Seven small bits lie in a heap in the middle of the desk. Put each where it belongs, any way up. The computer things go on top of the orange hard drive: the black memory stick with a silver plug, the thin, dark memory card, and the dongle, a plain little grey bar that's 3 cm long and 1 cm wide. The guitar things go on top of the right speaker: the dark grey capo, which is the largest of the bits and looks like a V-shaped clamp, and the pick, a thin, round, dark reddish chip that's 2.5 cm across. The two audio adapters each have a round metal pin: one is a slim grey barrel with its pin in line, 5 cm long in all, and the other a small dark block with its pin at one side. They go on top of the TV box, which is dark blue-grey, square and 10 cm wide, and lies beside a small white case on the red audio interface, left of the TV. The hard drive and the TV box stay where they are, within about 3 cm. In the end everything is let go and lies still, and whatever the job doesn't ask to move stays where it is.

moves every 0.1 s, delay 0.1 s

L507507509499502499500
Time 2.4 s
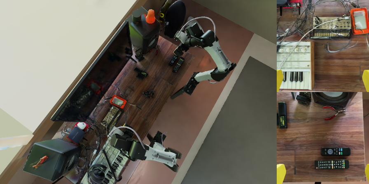C578 R574735380461588527556499583094 L473734232457587525555503584094

L515515519498503498500
L522520526498504498500
L524519525498503499500
L523517522498501500500
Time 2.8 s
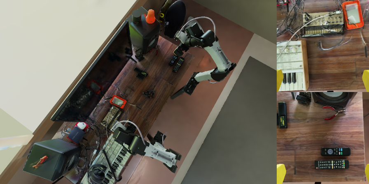C578 R574735380461588527556499583094 L478740240462589527561502579094

L522517522498501500500
L521519523498501500500
L520518522498500500500
L521518522498500500500
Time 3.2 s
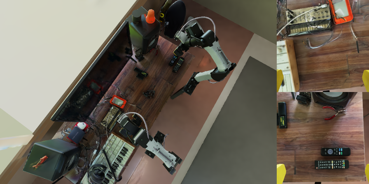C578 R574735380461588527556499583094 L486747249466590527567503574094

L521518522498500500500
L520518522499500500500
L519520522498500499495
L519522524498501499495
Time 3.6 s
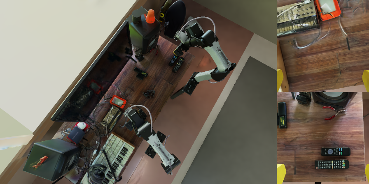C578 R574735380461588527556499583094 L494754258469591527571503570093

L518523524497501499500
L519523524497501498500
L520523525497501499500
L519523524498501499500
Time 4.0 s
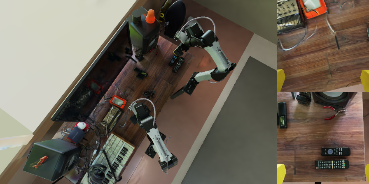C578 R574735380461588527556499583094 L502761267473592527575503566090

L520523524498502499500
L520523525498502499500
L520523525497502499500
L520524524497502499500
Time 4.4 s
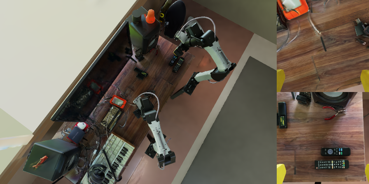C578 R574735380461588527556499583094 L509768277477593527579502561090

L520524525497503499500
L520523524498503499500
L519522523498503499500
L517519521499502499500
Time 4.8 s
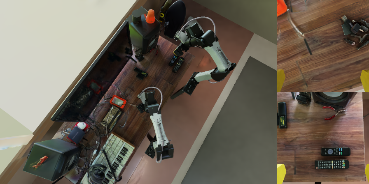C578 R574735380461588527556499583094 L517776286480595526582502557090

L515516519499502499500
L513511517500502499500
L510507515
L509503515501501499495
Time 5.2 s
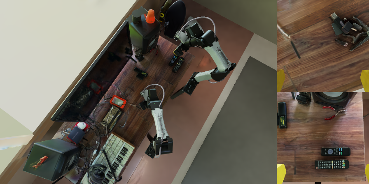C578 R574735380461588527556499583094 L521783290482596524584502554090

L508501514502501499495
L507499515
L507498515503501499500
L507498515
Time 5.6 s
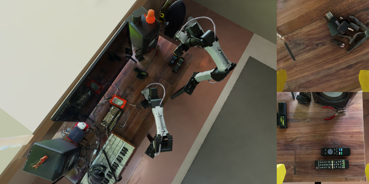C578 R574735380461588527556499583094 L523785292483596523585503553085

L508498515503501499500
L507497515503501499500
L505495512503501499500
L503494511503500499500
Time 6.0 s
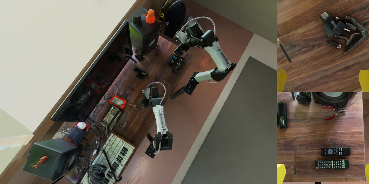C578 R574735380461588527556499583094 L525787294484596522586503552085

L503493510503500500500
L503493510503500500500
L503493509503500500500
L502494509503500500500
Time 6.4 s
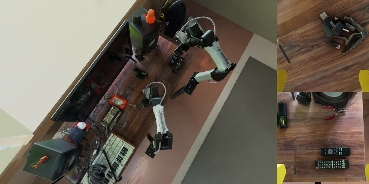C578 R574735380461588527556499583094 L525787294484596523586502552085

L502495507
L501497504
L501499502
hold
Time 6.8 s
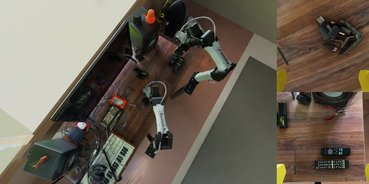C578 R574735380461588527556499583094 L525785296484596525586501552085

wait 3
L499503504502505500494
L499506508504510500494
L499513509505517500488
L499521505503521501490
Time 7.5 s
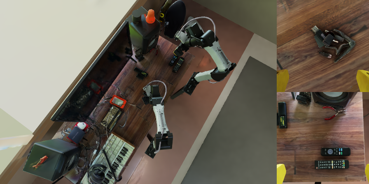C578 R574735380461588527556499583094 L526784301485593533588498548078

L497526502502524502486
L497525502503525503490
L497527502504526503486
L498527500503525504490
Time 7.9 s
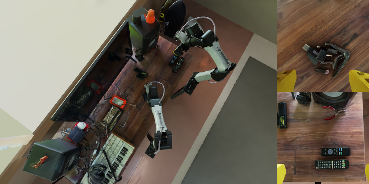C578 R574735380461588527556499583094 L525788308490588546596496528059

L499524495500519503495
L501523494499517503490
L500521495500514502490
L499520495500513502495
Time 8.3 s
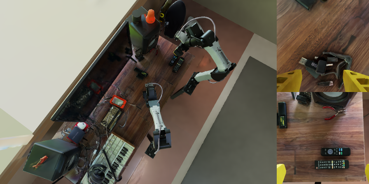C578 R574735380461588527556499583094 L525791311496584554600499509045

L499521493499512502500
L499518492499509502500
L499518492499509502495
L498519492500509502495
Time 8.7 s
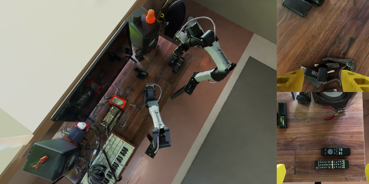C578 R574735380461588527556499583094 L525793314499581559600502499041

L498519492499508501500
L499518489497506500500
L499515488496504500500
L499513488497502499500
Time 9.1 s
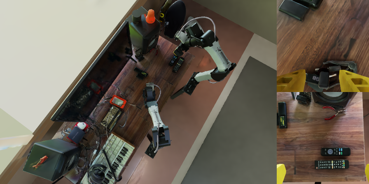C578 R574735380461588527556499583094 L525795314501580560600504493039

L498512488497502499500
L498513488496501499500
L498509491497501500500
L500505495
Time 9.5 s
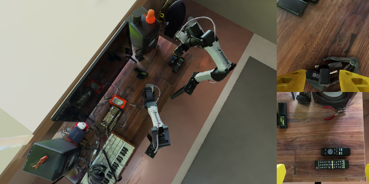C578 R574735380461588527556499583094 L524797313502581559600504492039

L500504496
L500502498
hold
hold
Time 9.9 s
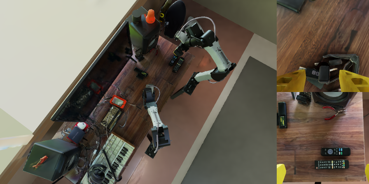C578 R574735380461588527556499583094 L524798312502581558600504491039

hold
L500500501499501500492
L499500502499501501492
L499499504
L499496505
L498495506
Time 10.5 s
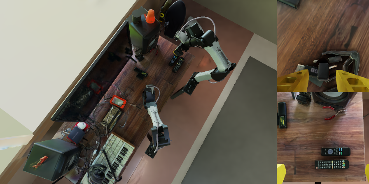C578 R574735380461588527556499583094 L525799311503583556599503490031

L498494506
L499494506
L498494506
L499500505500500500500
L499508502498500500500
L500518498495500499500
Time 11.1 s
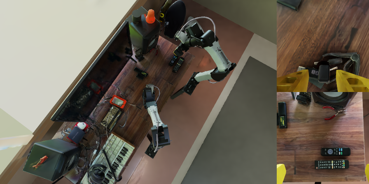C578 R574735380461588527556499583094 L524800312503583556599503490031

L500522496494500499500
L500519497495500499500
L500514498496500499500
L500508499
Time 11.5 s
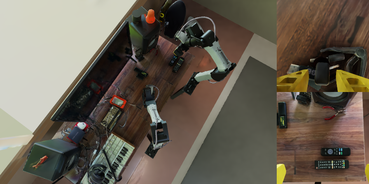C578 R574735380461588527556499583094 L525807310504586550599502490031

L500505500
L500502501
hold
hold
